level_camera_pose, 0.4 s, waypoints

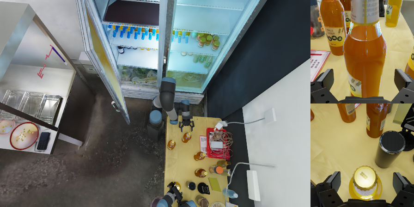R 182 1506 -130, 48 82 32, 55 0 -84, 74. L 305 1610 355, 6 42 -90, -100 0 -7, 85. Camera 1695, 0 93 37, 100 0 0
R545877218548582532555500416074 L576903339506542410400500493085

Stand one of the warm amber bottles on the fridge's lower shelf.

R540868214548582532555500417075 L577908328506542409400500494085
